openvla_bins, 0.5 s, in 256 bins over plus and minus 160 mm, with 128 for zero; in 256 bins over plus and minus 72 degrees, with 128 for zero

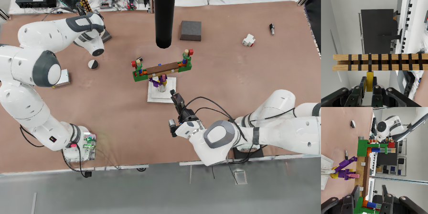R 60 -57 831, -41 -77 49, -16 -48 -87, 44. L -480 -596 1057, -41 -87 26, 0 28 96, 13. Camera 1164, 0 -29 -96

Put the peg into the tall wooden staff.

128 128 128 128 128 128 134 128 127 128 128 128 128 1
